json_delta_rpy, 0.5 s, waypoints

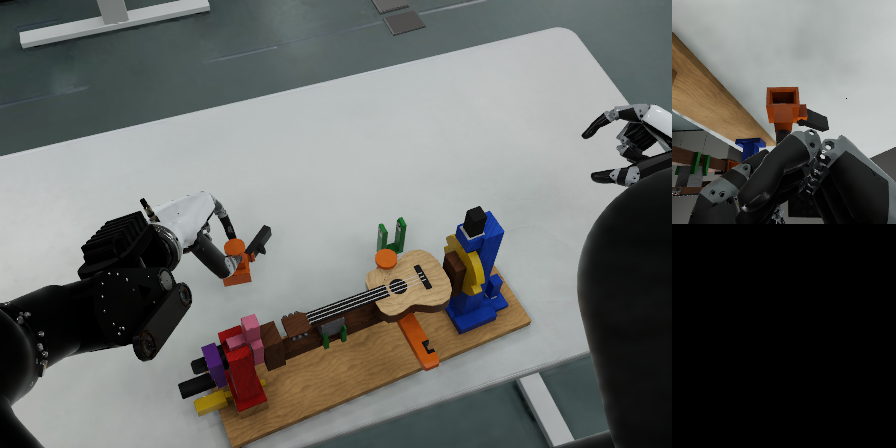R 442 -261 216, 25 96 -12, 96 -23 15, 49, tips -47 117 180, -49 184 196, -52 124 145, -72 130 134, -91 136 124. L 499 166 106, -3 -72 -69, 100 -5 0, 25, tips 52 112 185, 55 174 196, 55 125 144, 76 130 135, 96 133 126. Camera -14 172 858, 56 -15 -82, -26 -97 0

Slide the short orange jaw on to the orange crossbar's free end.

{"right": {"position": {"x": 2.9, "y": 168.9, "z": 36.7}, "rotation": {"roll": 0.4, "pitch": 10.5, "yaw": 30.3}, "grip": 0.60, "thumb": {"thumb_x": 0.0, "thumb_y": 0.3, "thumb_z": -0.1}, "index": {"index_x": -0.1, "index_y": -0.4, "index_z": 0.0}, "ring": {"ring_x": 0.0, "ring_y": 0.0, "ring_z": -0.1}}, "left": {"position": {"x": -69.9, "y": -72.4, "z": 130.0}, "rotation": {"roll": -6.5, "pitch": -3.6, "yaw": -33.0}, "grip": 0.00, "thumb": {"thumb_x": 0.0, "thumb_y": -0.1, "thumb_z": 0.0}, "index": {"index_x": 0.0, "index_y": -0.1, "index_z": 0.0}}}
